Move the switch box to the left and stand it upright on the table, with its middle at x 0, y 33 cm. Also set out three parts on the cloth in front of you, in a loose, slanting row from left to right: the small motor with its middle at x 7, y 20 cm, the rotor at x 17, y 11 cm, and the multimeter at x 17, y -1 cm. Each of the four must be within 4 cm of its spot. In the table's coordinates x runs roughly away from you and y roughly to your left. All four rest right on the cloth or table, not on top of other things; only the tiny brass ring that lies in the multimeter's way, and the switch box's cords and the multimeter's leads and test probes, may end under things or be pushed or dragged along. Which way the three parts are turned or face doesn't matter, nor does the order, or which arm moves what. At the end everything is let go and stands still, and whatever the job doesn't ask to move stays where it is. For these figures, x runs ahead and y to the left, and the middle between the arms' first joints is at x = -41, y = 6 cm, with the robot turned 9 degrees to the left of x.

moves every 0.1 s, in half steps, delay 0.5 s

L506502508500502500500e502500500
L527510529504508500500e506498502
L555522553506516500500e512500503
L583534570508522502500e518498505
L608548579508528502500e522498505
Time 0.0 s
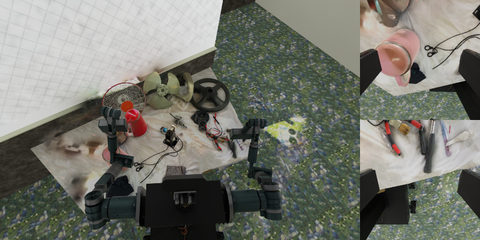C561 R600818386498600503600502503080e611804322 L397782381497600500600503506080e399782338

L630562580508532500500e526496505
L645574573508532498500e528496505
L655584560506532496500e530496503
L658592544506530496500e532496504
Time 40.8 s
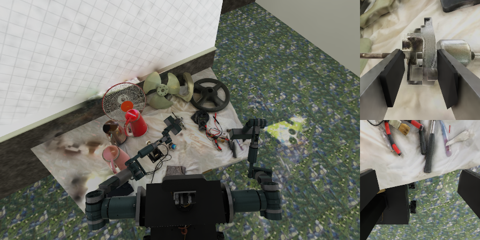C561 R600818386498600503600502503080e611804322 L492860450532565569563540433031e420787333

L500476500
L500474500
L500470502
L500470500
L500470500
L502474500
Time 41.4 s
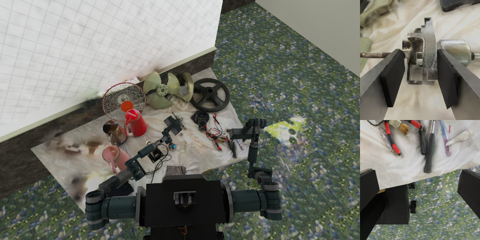C561 R600818386498600503600502503080e611804322 L491859449531566569562540433031e419787333

L502486502
L500494502
hold
hold
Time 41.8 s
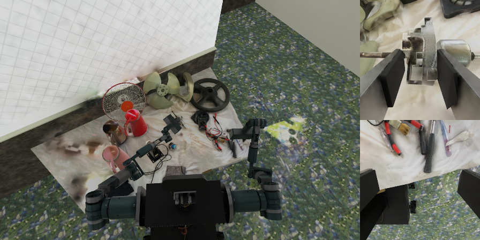C561 R600818386498600503600502503080e611804322 L491853449531566569562540433031e417788333

hold
hold
L509508482e500512490
L529524439498504502490e498540462
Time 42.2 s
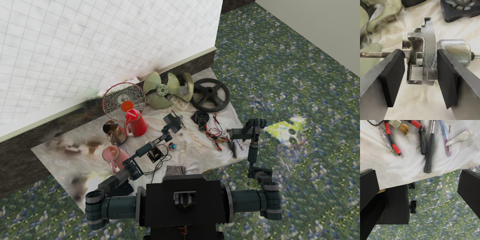C561 R600818386498600503600502503080e611804322 L491851449532566569562541433031e416789332

L545534390498506502490e498572428
L547530360e495588400
L533518355500498498490e493584388
L516506381500496496490e495566400
L506498424e497538432
L499498470e499514472
L500500494
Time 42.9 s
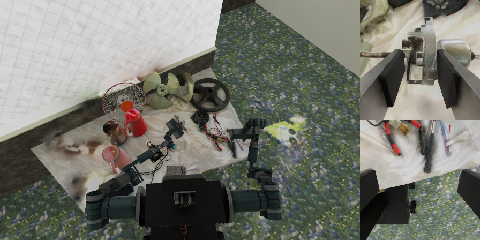C561 R600818386498600503600502503080e611804322 L499855430532566568560542431031e415799321

hold
hold
hold
L500504500
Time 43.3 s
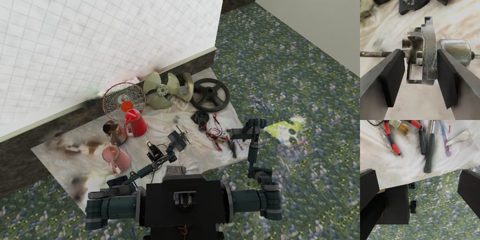C561 R600818386498600503600502503080e611804322 L501856413532566568561540432031e414809306

L500508500
L500510500
L500508498
L500506498
L500506500
L500506500
